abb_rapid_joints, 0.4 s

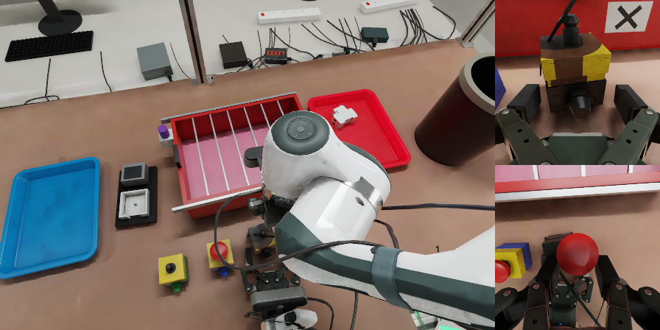R joints -56 -15 106 -131 15 135 43, 339 -118 161, 7 -2 -100, -3 -100 2, 44. L joints -89 54 5 -99 88 112 -153, 291 -87 17, 96 -9 -26, -9 -100 0, 83. Camera 143 -7 790, 47 -10 -88, -22 -98 -1
T_ROB_R: MoveAbsJ [-55.9,-15.2,106.4,-130.7,14.8,135.3,42.9], vmax, fine, tool0;
T_ROB_R: g_MoveTo 44.2;
T_ROB_L: MoveAbsJ [-89.5,54.0,5.4,-99.2,88.4,111.6,-152.7], vmax, fine, tool0;
T_ROB_L: g_MoveTo 82.6;

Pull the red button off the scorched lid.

T_ROB_R: MoveAbsJ [-51.9,1.0,100.7,-143.2,-2.9,142.7,51.9], vmax, fine, tool0;
T_ROB_R: g_MoveTo 4.8;
